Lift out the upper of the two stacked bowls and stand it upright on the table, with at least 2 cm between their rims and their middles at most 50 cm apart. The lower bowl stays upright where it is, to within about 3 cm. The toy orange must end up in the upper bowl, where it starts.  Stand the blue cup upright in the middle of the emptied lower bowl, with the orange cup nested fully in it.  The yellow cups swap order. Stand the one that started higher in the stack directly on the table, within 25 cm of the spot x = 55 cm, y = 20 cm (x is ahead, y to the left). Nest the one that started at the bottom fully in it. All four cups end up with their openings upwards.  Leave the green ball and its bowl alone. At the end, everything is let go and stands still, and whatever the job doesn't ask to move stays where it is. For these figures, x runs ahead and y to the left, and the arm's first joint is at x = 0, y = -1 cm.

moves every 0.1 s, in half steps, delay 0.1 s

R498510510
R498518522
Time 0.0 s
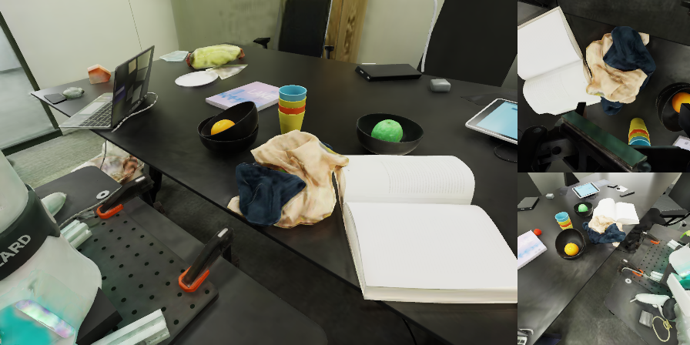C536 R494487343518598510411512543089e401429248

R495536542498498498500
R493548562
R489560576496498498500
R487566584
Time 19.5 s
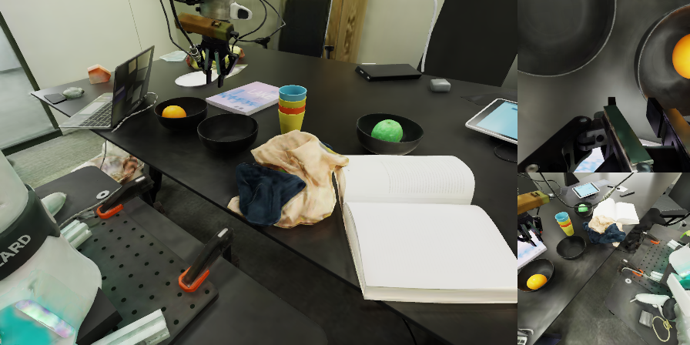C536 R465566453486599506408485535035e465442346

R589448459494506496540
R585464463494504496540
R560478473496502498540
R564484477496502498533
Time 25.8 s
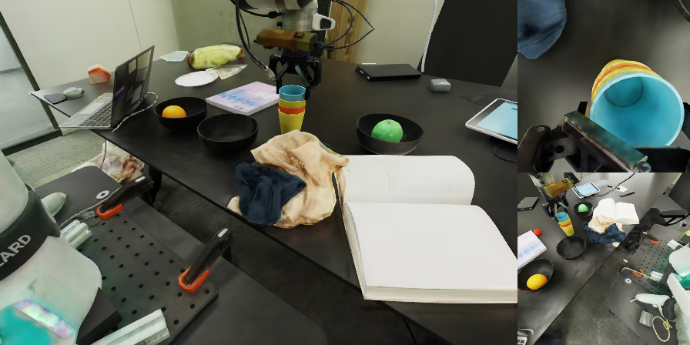C536 R520575440499600500414499552082e477451346

R500498500500500498460
R500498500500500498460
R500498500500500498460
hold
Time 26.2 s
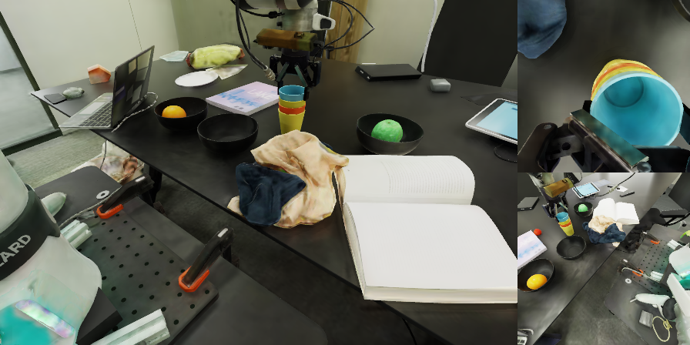C536 R520575440500600500414499551078e477451346

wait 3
R496492494496502500490
R494482488494502502490
R492466486494502502490
R492448484494502504490
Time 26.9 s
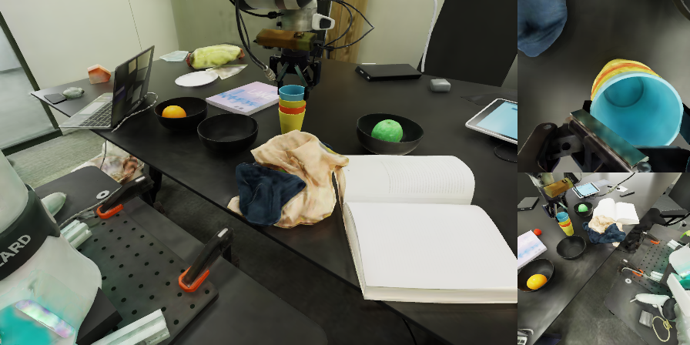C536 R520575440500600500414500551078e477451346

R492420484494502504490
R490398484494502504490
R476378480496500504490
R460366477500500504490
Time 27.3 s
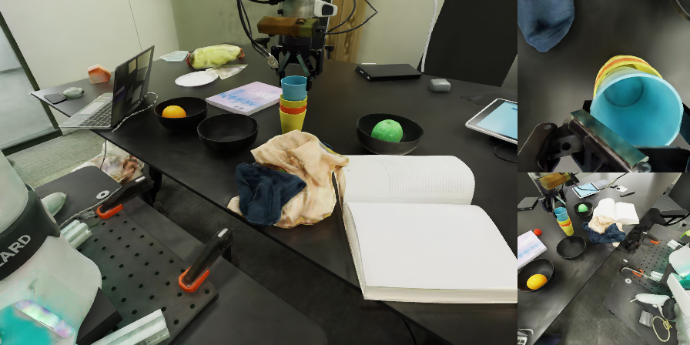C536 R522566441502600500414502551078e475447344

R427402465500496506490
R401444450498492506490
R385480438496488508460
R381502438496488508460
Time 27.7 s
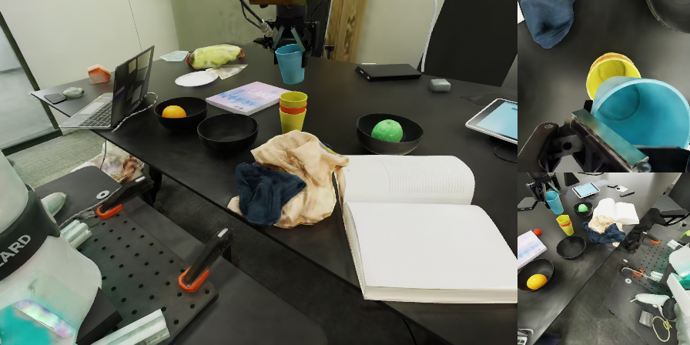C536 R514553439503600501412502548077e470438339

R383508442498488506460
R387508444500488506490
R389506446500488504490
R389502446500488504490
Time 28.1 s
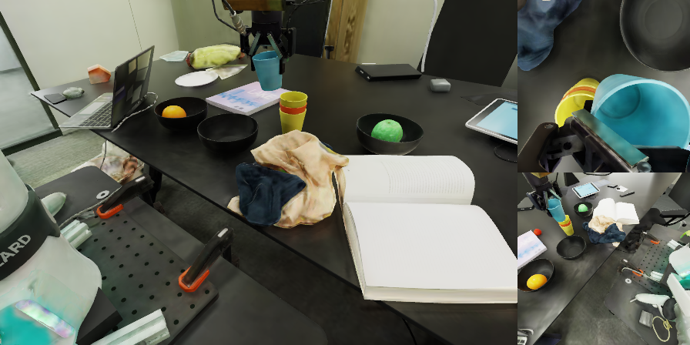C536 R501556434502600500409502542077e465432336

R391500446500490504490
R419496455500494504490
R425508457502494504490
R425520459502494504490
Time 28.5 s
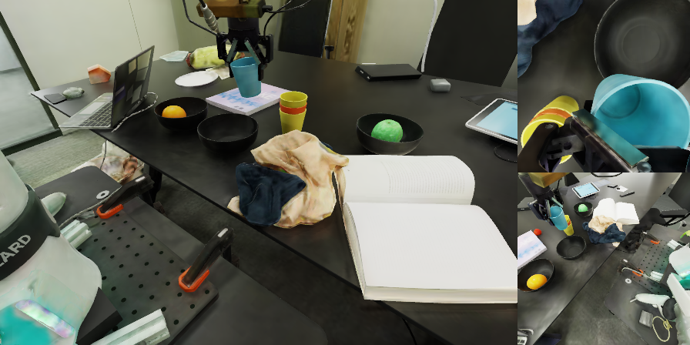C536 R488558429501600499407502536077e461428334

R417532457500492504490
R427552463
R446562471
R464566479
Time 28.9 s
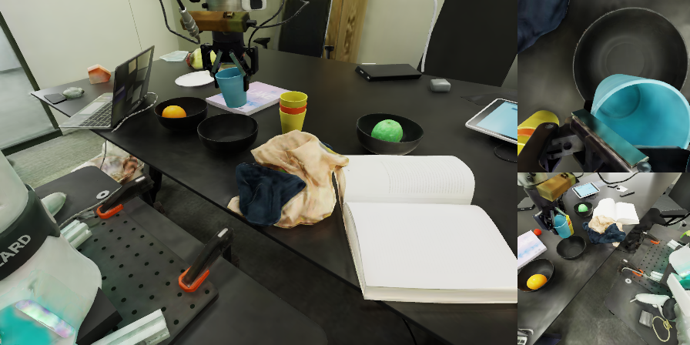C536 R477565424500600500405500530077e459428334

R482552486
R492550492
R496544498
R496542498
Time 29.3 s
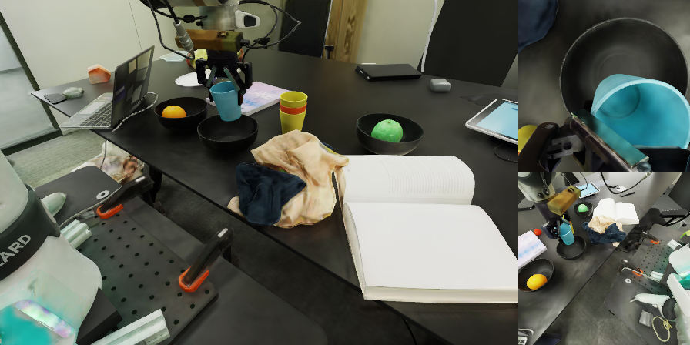C536 R475573423500600500405500530077e460430336

R496538500
R494532502
R496528502
R496524504
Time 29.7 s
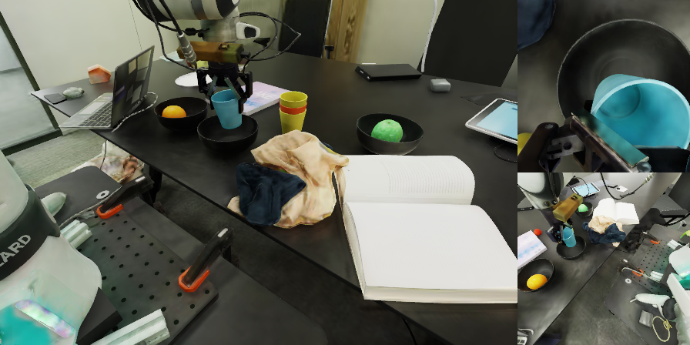C536 R475577422500600500405500530077e461432338

R496522504
R496522506
R498520506
R498516508
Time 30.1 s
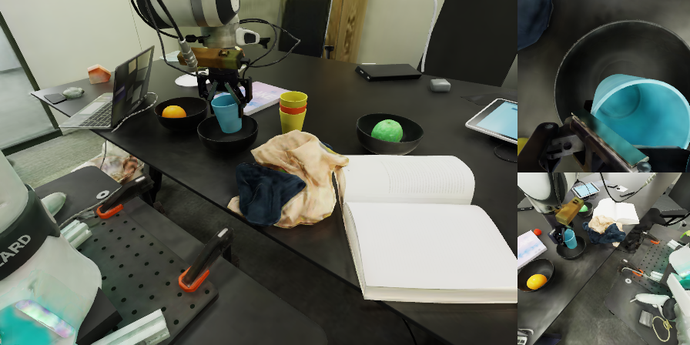C536 R475580422500600500405500530077e461433340

R498510508
R498506508
R498504508
R498504506
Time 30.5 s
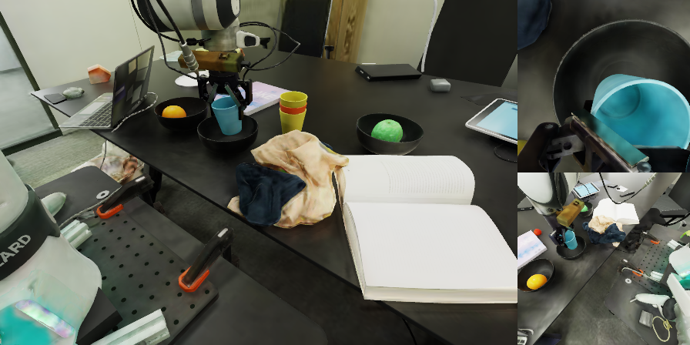C536 R475581422500600500405500530077e462434340

R498504506
R498504506
R498504504
R498502504
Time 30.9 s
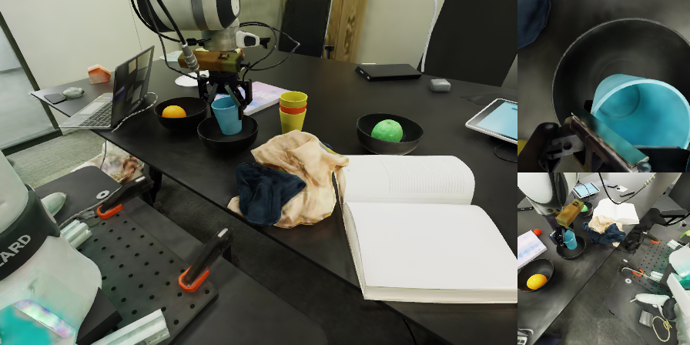C536 R475581422500600500405500531077e462434340

R498502504
R498502504
R498502502
hold
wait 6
